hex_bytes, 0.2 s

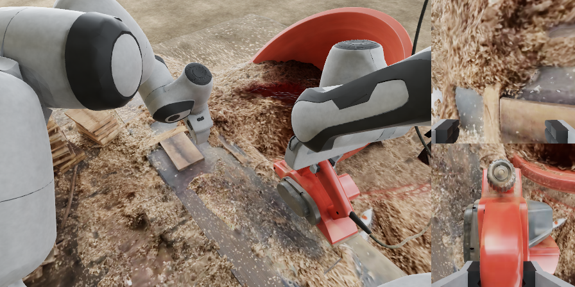R 235 500 407, 3 100 -9, 93 0 37, 31. L -116 615 692, -23 90 37, 45 44 -78, 78. Camera 725, -2 72 69, 100 3 0

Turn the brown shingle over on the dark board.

800800800800800800FFF8A47D98C882A80F803005
